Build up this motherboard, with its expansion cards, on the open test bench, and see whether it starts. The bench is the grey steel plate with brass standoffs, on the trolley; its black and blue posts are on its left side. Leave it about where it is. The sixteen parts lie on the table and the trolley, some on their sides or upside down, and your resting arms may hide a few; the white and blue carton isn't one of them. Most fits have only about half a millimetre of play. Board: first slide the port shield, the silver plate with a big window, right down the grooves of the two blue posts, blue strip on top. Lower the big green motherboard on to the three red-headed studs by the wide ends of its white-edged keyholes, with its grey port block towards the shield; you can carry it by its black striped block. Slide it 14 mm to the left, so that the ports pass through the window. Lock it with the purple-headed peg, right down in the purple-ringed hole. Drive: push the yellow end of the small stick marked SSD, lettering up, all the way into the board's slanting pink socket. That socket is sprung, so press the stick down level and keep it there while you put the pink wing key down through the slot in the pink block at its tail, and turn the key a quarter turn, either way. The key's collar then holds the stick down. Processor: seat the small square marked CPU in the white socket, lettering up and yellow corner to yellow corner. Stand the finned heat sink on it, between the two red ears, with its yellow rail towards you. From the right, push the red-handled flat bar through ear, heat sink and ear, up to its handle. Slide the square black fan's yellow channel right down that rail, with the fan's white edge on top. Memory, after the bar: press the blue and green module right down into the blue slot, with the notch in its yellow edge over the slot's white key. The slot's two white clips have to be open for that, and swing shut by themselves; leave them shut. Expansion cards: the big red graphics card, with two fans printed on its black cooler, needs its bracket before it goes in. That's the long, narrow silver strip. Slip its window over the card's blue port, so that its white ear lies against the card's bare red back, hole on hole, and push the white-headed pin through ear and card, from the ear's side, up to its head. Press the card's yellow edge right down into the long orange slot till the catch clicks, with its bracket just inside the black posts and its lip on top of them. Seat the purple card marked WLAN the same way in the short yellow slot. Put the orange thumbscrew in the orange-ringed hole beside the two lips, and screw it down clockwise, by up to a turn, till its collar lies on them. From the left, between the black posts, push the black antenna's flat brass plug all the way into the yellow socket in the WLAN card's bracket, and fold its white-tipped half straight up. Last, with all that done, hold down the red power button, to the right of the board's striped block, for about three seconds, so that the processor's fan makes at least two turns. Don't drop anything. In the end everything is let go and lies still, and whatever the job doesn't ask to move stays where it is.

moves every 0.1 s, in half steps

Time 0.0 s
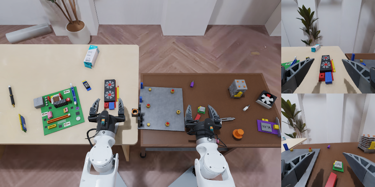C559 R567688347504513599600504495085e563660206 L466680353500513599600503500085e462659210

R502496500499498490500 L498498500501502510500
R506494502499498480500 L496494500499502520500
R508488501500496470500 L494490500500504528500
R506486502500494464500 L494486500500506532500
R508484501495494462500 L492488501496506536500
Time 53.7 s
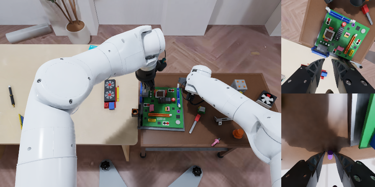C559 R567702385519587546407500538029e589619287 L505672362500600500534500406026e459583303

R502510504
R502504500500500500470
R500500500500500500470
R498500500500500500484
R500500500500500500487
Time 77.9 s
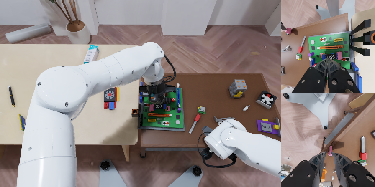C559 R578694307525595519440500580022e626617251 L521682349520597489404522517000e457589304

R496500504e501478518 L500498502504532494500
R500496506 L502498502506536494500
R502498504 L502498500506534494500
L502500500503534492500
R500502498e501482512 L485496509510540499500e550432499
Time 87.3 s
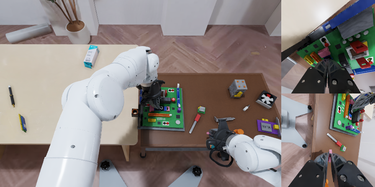C559 R571685316485584552496447585006e635598236 L520694350525594477556506583000e474593304

R474480524508524530494
R470480526506524530494
R466480528504524530494
R462482533504524528494
R460482535504524528494
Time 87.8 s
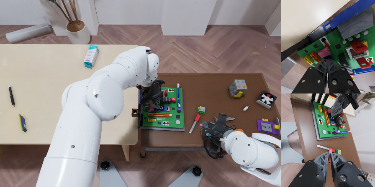C559 R563681322476577560531448579006e634600239 L520694350525594477556506583000e474593304

R458482533502524528494
R456482535500524528494
R452484537500524528494
R453484539500526528494
R452486537500526528494
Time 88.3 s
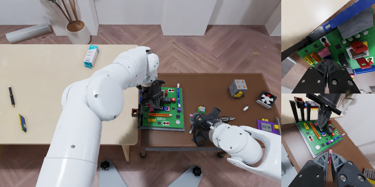C559 R553678331473570566561460568006e631606247 L520694350525594477556506583000e474593304

R451486539500526526494e476546534
R450490537500528526494e472552534
R450492535500528526494
R452494533500528526494
R454494535502530526494
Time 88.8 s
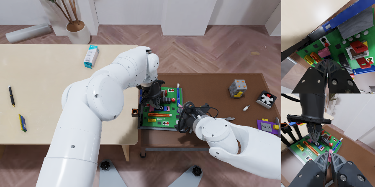C559 R542676340476565573585477548006e624618256 L520694350525594477556506583000e474593304

R456498533502530524494
R458502531501532522494
R464504526505532520494
R465506522507532520494
R471512518507532518494
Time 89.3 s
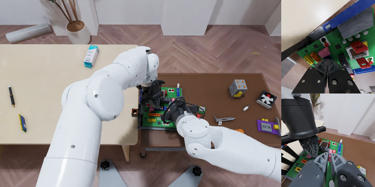C559 R535677347489558581598492519006e612630262 L520694350525594477556506583000e474593304

R475514516509534515494
R481516511513534511494e438560500
R484518507513530509494e439558494
R490522501506518506494
R494518500502506502494
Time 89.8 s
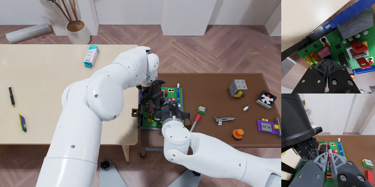C559 R532681349505550586600499495006e600642263 L520694350525594477556506583000e474593304

R498512502
R496512502502502502494
R496512502
R496514502
R496506502e489512491
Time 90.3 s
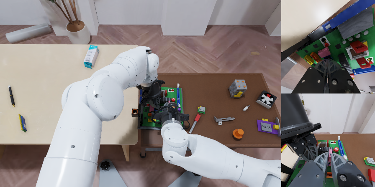C559 R532685349505549587600499494006e599643262 L520694350525594477556506583000e474593304

R496500502e491512493
R496498502
R498496504
R498496504
R498496504
R498496502
hold
R500502500500502498494
R500508500
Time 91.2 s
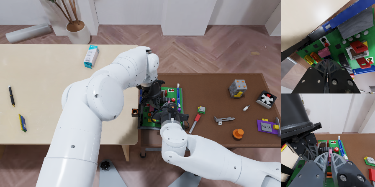C559 R532685349506549587600499493006e598644261 L520694350525594477556506583000e474593304

R500508500
R502506498
R502504496
R500504494
R498504496e495510486
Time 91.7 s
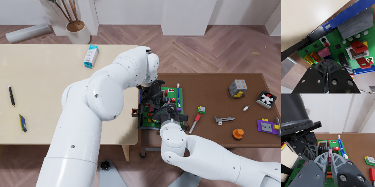C559 R532686349507549587600499493006e597645261 L520694350525594477556506583000e474593304

R496502498e493512486
R496504500
R500504502
R504504502
R506502502
